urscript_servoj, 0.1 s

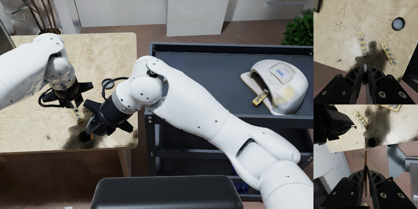R joints -37 -80 31 -83 159 21 -72, 378 185 169, -11 64 -76, -21 -76 -61, 4. L joints 4 -44 11 -76 -162 36 67, 504 266 112, 10 3 -99, 36 -93 0, 8. Camera 4 12 832, 58 -2 -82, -2 -100 1
servoj([-0.6441, -1.4034, 0.5334, -1.4570, 2.7752, 0.3715, -1.2502]) # right
rq_move(242) # right
servoj([0.0624, -0.7674, 0.2004, -1.3295, -2.8240, 0.6204, 1.1662]) # left
rq_move(230) # left

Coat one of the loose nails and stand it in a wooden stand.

servoj([-0.7154, -1.4510, 0.5400, -1.3641, 2.8046, 0.3609, -1.1875]) # right
rq_move(255) # right
servoj([0.0801, -0.7668, 0.1756, -1.3284, -2.8155, 0.6229, 1.1815]) # left
rq_move(251) # left
